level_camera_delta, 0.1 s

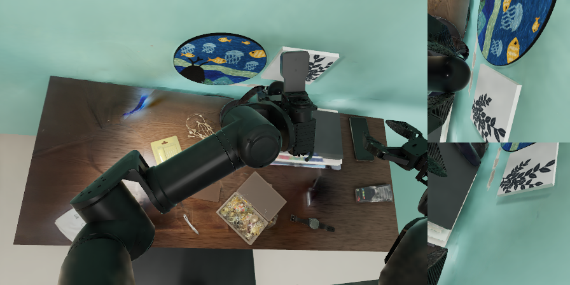R 617 671 271, -37 57 74, 90 2 43, 95. L 311 623 318, 22 73 64, 95 -30 2, 53. Camera 885, 21 94 26, 98 -22 0

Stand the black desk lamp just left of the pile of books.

L499505498499500502468
